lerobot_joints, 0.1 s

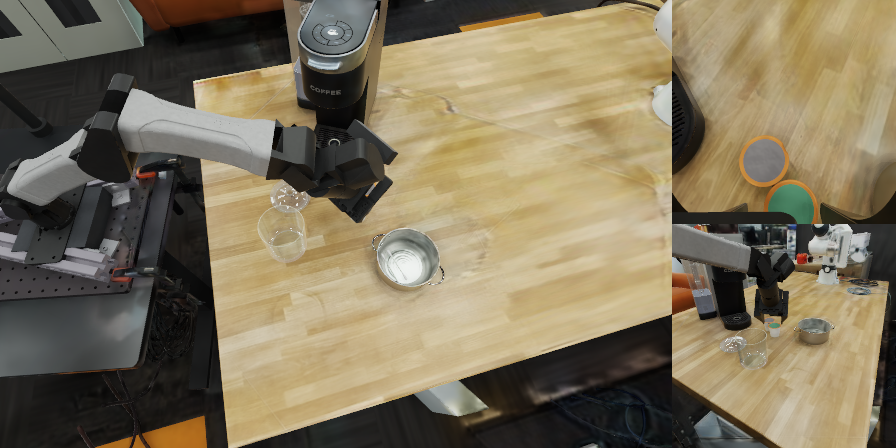R joints -5 153 135 -40 -27 -35, 605 -3 61, 52 41 -75, 61 -79 -1, 64. Camera 542 -358 664, 3 45 -89, 100 -7 -1
{"j1.pos": -5.4, "j2.pos": 152.6, "j3.pos": 134.8, "j4.pos": -39.9, "j5.pos": -26.8, "j6.pos": -34.7, "grip.pos": 87}

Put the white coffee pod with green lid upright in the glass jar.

{"j1.pos": -5.5, "j2.pos": 153.5, "j3.pos": 134.9, "j4.pos": -38.5, "j5.pos": -25.3, "j6.pos": -33.4, "grip.pos": 87}
